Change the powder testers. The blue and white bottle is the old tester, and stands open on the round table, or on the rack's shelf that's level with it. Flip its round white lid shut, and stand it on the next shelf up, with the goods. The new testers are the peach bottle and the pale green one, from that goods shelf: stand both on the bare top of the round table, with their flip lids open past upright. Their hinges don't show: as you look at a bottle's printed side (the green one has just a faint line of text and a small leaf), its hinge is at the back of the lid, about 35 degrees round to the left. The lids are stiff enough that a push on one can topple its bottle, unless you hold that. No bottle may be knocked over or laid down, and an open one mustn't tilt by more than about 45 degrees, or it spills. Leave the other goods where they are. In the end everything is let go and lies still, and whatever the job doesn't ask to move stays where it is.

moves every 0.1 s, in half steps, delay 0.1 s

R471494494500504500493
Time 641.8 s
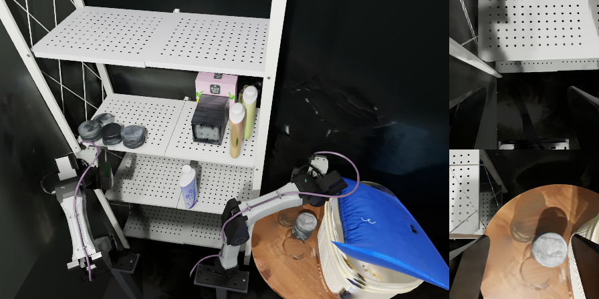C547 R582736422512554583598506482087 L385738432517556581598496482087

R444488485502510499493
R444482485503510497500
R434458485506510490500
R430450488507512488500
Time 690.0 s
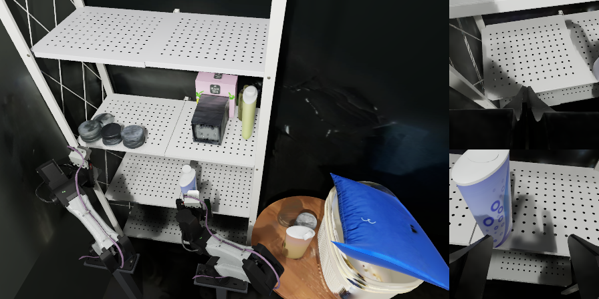C547 R477768430507511599600494494080 L384726433529529591595500469000

R439506505519520515500
R457504502514520515500
R469490500517522518500
R475478501519524522500
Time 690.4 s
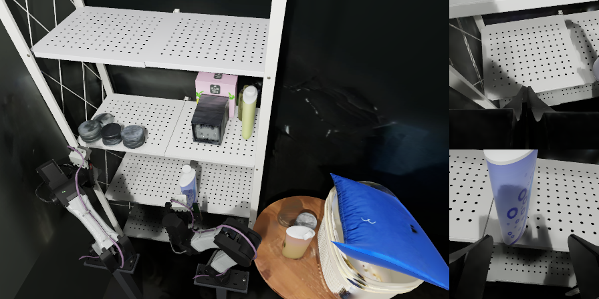C547 R467775430510508599599491490080 L384726433530529591595500469000

R469486502515522517500
R471482502513520515500
R475476501513516515500
R481480499510514512500
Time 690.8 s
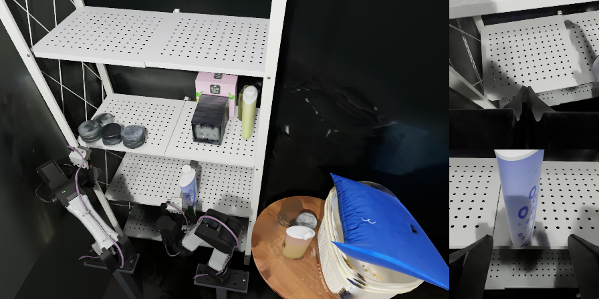C547 R462777431517504598599496483080 L385726433530528591595500469000

R483486499508512508500
R483488499505512505500
R481490497505512503500
R481490497505510503500
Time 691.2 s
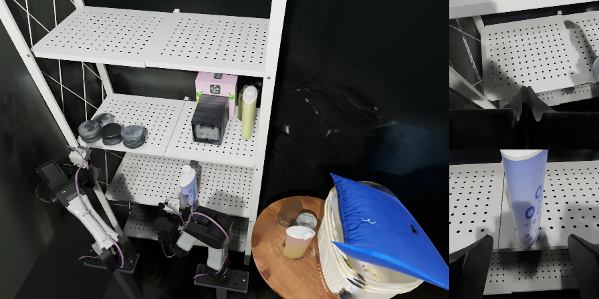C547 R460777431521502598598500479080 L385726433530528591595500469000

R486492496502508501500
R493490496502508501500
R495486497502506501500
R495486497
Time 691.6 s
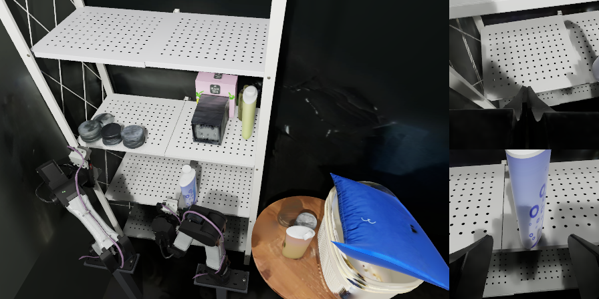C547 R459777431522501597597501478080 L385726433530528591595500469000

R495490495
R495492495
R495494497
hold
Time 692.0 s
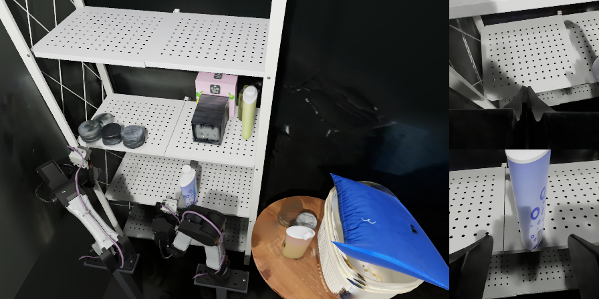C547 R458776430523500597597502477080 L385726433530528591595500469000

hold
hold
hold
hold
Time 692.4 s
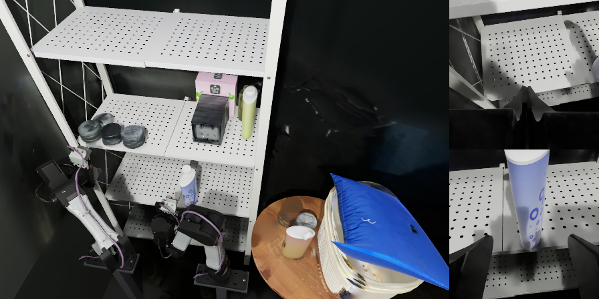C547 R458776430525500597597500475080 L385726433530528591595500469000

R507500525
R516498550501496502500
R522498573500494500500
R520500586498490501500
R506500573498486501500
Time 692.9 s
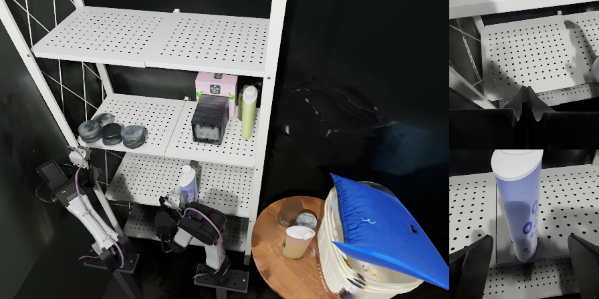C547 R464775439529500596596501472080 L385726433530528591595500469000

R496504566498484499500
R493508556498484499500
R494510554496486499500
R496510547496488499500
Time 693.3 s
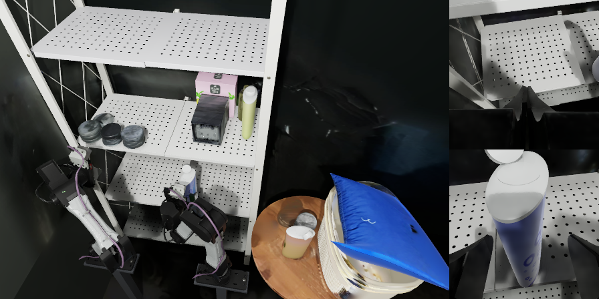C547 R465775447526500596596501474080 L385726433530528591595500469000

R494508539496488499500
R494512531496488499500
R494512524496490499500
R496510522498492501500
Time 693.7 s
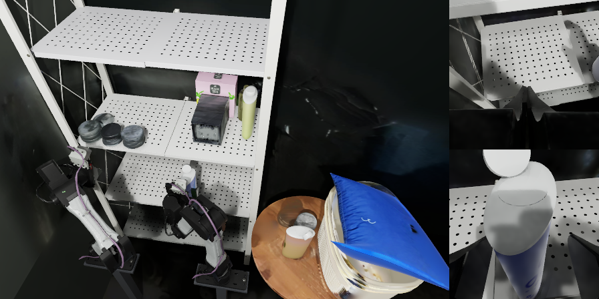C547 R466775453524500597597501476080 L385726433530528591595500469000

R496510522498494501500
R498508523498494501500
R501504525499494502500
R499502519499494502500
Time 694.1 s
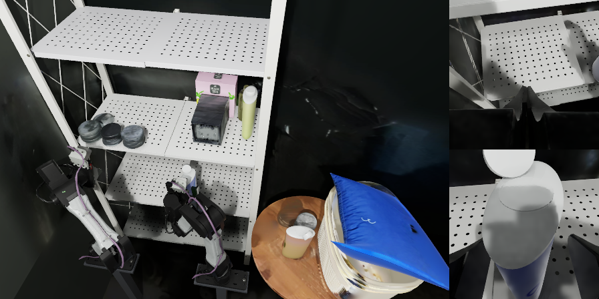C547 R466776455523500597597500477080 L385726433530528591595500469000

R497504513
R494506508
R495508505
R497508505
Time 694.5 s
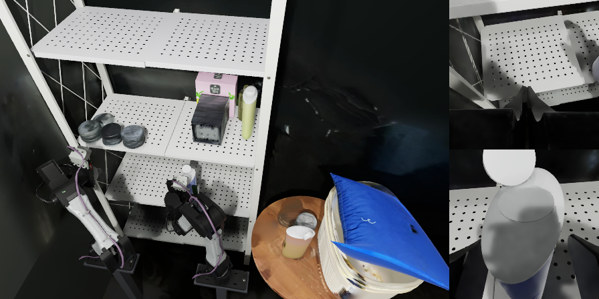C547 R466775457523500597597500477080 L385726433530528591595500469000

R497508505
R497506505
R499504504
hold
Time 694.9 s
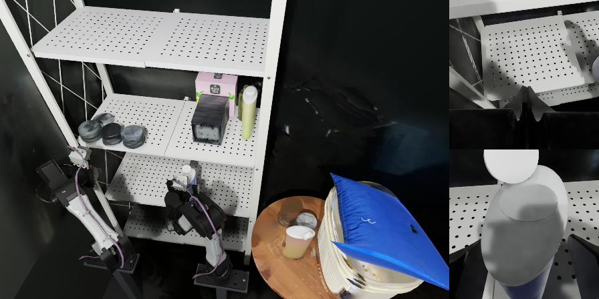C547 R465776457521501598598500479080 L385726433530528591595500469000

hold
hold
hold
hold
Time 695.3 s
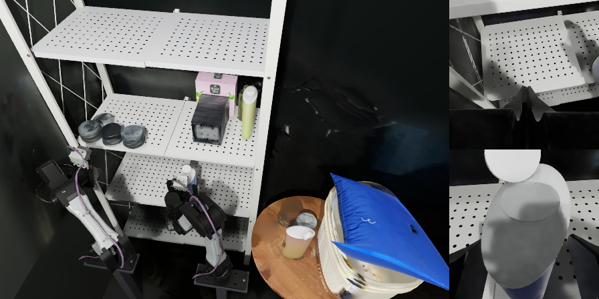C547 R465776457520502598598500480080 L385726433530528591595500469000

R500498500502502501460
R500498500501502502460
R502498499501502502460
R498498499501500502460
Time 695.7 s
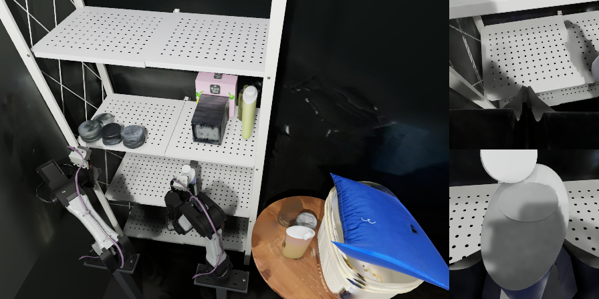C547 R466776457521502598598500479049 L385726433530528591595500469000

R499498498502500501460
R499498498502500501460
R500482500 L517500495500510500500
R501466502 L537500490500520500500
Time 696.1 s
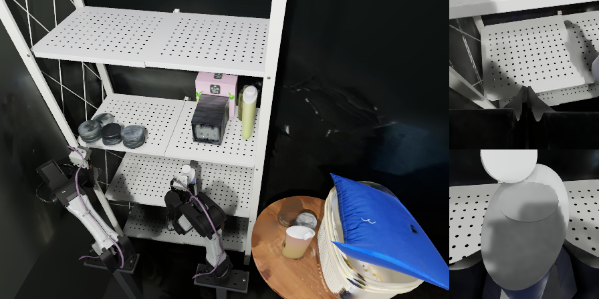C547 R466776457521502598598500479049 L385726433530528591595500469000

R500448500 L558500486499532502500
R501432498 L574498481500542506500
R495432468505500505490 L571494480500540508500
R486432444510498507490 L559492481502534508500
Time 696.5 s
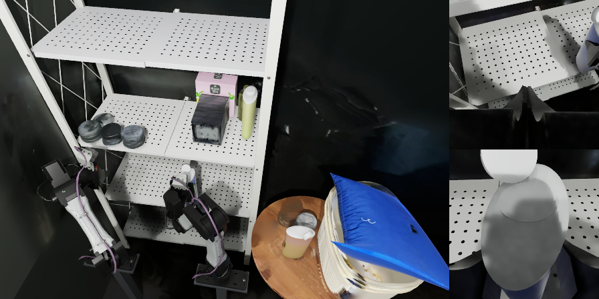C547 R466775456521506598598494479049 L395727431548530583587498451000

R480438420513498511490 L550492484502530508500
R491452430511500511490 L532492489502520508500
R511460426509496510490 L538492487503522510500
R518458424507486509490 L546494487503528510500
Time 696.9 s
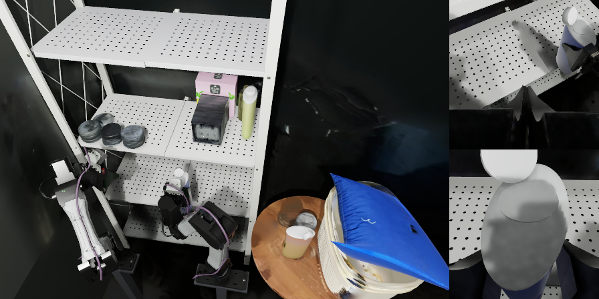C547 R460771447514504599599496486049 L403727428559531574578498438000

R522458430509486510490 L543494490503524510500
R517456443508474512490 L543492492503526510500
R515462456507464509490 L549490497505528509500
R517468456504452505490 L561488495507534510500
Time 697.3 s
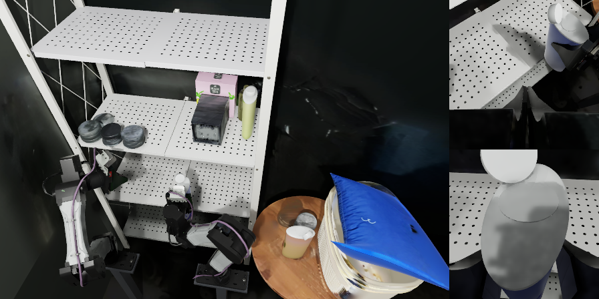C547 R463767437504503600600498496049 L413728423573534559564497423000

R508468456504446505490 L563486503507534509500
R503472458503442503490 L563488509507532509500
R494478456502436501490 L565488517506530507500
R489484453502432499490 L569486518508532506500
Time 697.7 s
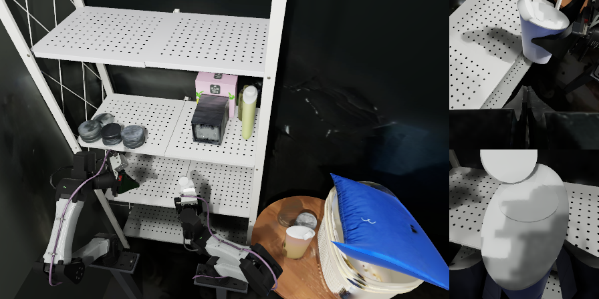C547 R467762431482502598598502518049 L425729417585537536540497408000

R484484449502430499490 L571480516509532504500
R476482444502430499490 L569478516511532503500
R470476446504432501490 L563478516513528501500
R465464448509438504490 L555478518513522501500
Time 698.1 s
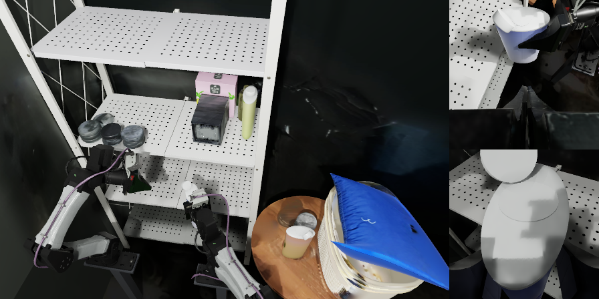C547 R471765426457510590590503542049 L438730415590541512516494401000

R462444459517450508490 L537478521516512498500
R463426463524454510490 L533476520518512497500
R469416469530460510490 L531478521518510497500
R481408476532468512490 L532476518518512497500
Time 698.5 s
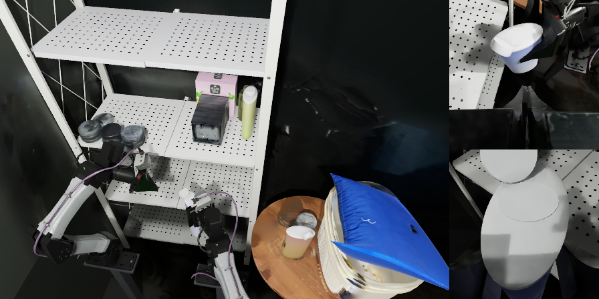C547 R469769422443516581582509556049 L442731414590543504509492401000

R483404478536472509490 L530478519515512496500
R481406478535472507490 L528480519515510496500
R484406480535474507490 L530480517515512496500
R486410481537474504490 L530476512515512494500
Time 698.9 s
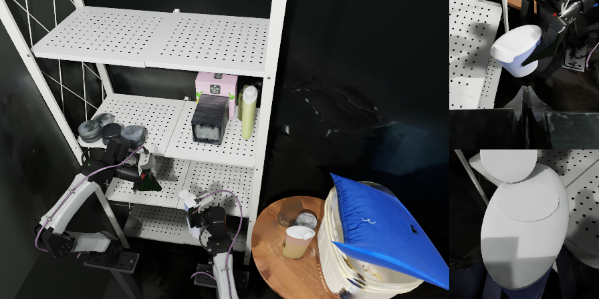C547 R468768420436515575577513563049 L445731414590544499503492400000

R489412482537476504490 L528476513515512494500
R487414485536480502490 L523478514515508494500
R484418488537484500490 L519478515515506494500
R485420492537488500490 L514478515512504492500
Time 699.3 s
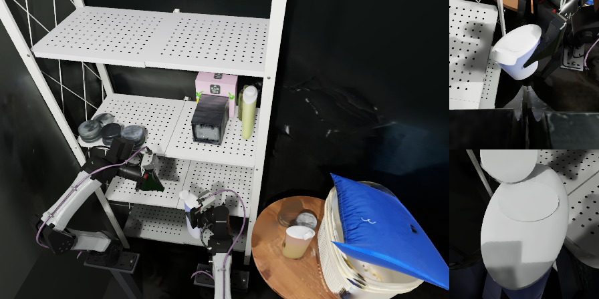C547 R468766419431512572573514567049 L447731414590544496499493400000

R490424494535492500490 L515478517512504492500
R491424496535492500490 L515478517512504492500
R493428498533494499490 L515478517512504492500
R496440501529496500490 L512482513511502495500
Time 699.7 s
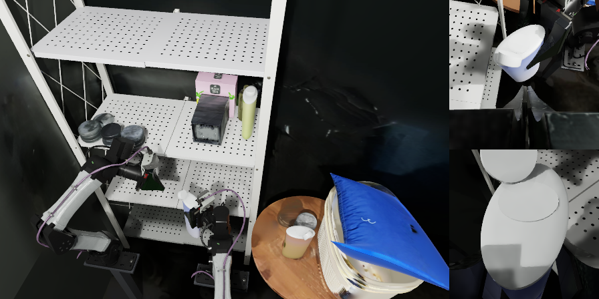C547 R467763418429509570570512570049 L448730414590544496498494400000

R497458503523498500490 L508488508509502495500
R499478504514500498490 L505494505
R502490506508502500490 L501498504
R504496505
